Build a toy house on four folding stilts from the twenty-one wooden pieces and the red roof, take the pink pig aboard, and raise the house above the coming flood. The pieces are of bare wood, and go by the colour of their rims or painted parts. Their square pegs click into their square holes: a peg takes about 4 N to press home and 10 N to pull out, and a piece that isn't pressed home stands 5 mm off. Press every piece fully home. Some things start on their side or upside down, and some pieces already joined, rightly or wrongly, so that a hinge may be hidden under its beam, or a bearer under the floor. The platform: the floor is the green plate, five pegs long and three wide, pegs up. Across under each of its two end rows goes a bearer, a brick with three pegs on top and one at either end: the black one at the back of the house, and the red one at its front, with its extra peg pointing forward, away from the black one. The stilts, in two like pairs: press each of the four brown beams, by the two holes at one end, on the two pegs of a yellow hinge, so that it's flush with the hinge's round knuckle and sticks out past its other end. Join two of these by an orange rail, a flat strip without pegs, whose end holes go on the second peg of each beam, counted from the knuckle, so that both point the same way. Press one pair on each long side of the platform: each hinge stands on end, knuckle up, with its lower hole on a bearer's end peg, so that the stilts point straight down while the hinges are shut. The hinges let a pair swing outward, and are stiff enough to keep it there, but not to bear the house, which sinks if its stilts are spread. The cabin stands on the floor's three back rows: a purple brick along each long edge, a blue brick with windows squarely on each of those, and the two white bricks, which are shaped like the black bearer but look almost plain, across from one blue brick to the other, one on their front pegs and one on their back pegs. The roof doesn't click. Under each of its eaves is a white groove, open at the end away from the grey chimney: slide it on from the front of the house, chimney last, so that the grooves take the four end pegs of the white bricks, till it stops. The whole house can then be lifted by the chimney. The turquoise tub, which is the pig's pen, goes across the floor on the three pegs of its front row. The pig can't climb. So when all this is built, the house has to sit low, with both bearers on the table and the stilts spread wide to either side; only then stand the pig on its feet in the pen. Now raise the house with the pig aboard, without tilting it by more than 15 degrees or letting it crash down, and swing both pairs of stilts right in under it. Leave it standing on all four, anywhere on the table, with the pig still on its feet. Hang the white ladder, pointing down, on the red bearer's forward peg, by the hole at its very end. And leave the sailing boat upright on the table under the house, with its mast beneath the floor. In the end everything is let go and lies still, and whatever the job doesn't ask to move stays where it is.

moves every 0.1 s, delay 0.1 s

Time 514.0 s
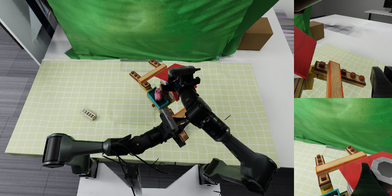C563 R528646352477540589597500525032 L544661305587517545547497412004

L512558473500505516500
L504562489501503515500
L504551501501502510500
L507538507500502505500
L507533507500501502500
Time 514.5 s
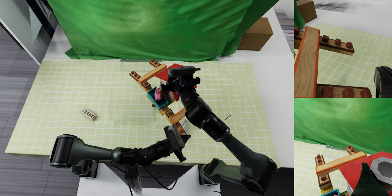C563 R528646352477540589597500525032 L547682298584533543543506410000

L506535503500500500500
L503540501500499500500
L501541503500498500500
L497539507500497500500
L495538509500497500500
